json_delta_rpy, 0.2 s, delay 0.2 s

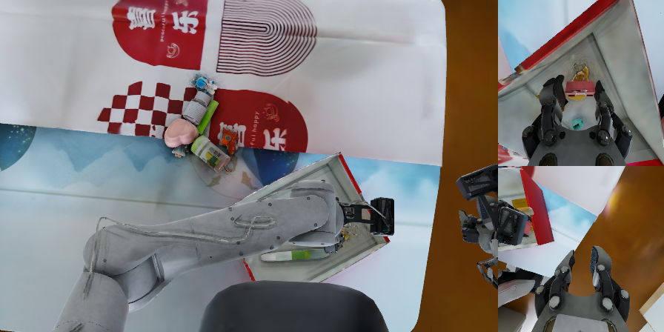R 349 -354 192, 45 22 -86, 43 -90 0, 30. L 314 -137 52, 2 -31 -95, -100 -5 0, 51. Camera 189 32 1287, 19 2 -98, 8 -100 0

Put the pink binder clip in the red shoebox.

{"left": {"position": {"x": 0.1, "y": -0.4, "z": 0.4}, "rotation": {"roll": -0.1, "pitch": 0.0, "yaw": 0.2}, "grip": 0.52}}
